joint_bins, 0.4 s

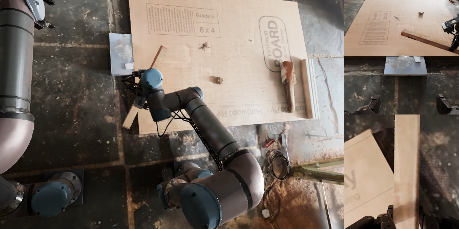R joints 106 -80 120 -129 -89 42, 420 -46 92, 0 1 -100, 43 90 1, 40. L joints 92 -65 72 -98 -128 270, 672 300 312, 3 -61 -79, -100 -5 0, 88. Camera 181 101 1122, 14 -29 -95, -5 -96 28

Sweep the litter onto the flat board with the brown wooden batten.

79 134 120 130 129 189 0 128 128 128 128 128 128 255
